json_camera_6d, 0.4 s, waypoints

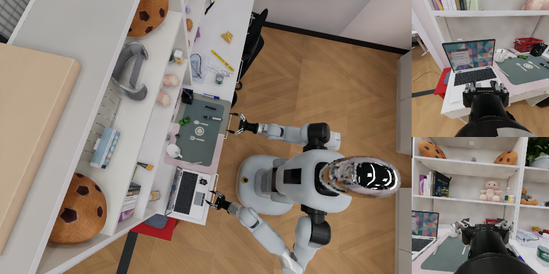R 131 -96 1236, -97 -23 0, 23 -96 14, 102. L 10 371 1266, -75 -21 63, 44 -87 22, 58. Camera 1447, 1 -23 -97
{"right": {"position": [0.131, -0.096, 1.236], "rotation": [0.036, -0.132, -0.991, 0.232, -0.963, 0.137], "gripper": 0.102}, "left": {"position": [0.010, 0.371, 1.266], "rotation": [-0.502, -0.442, -0.743, 0.437, -0.871, 0.223], "gripper": 0.058}}

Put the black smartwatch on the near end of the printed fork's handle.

{"right": {"position": [0.131, -0.096, 1.236], "rotation": [0.036, -0.132, -0.991, 0.232, -0.963, 0.137], "gripper": 0.102}, "left": {"position": [0.013, 0.313, 1.357], "rotation": [-0.563, -0.373, -0.738, 0.313, -0.922, 0.227], "gripper": 0.058}}
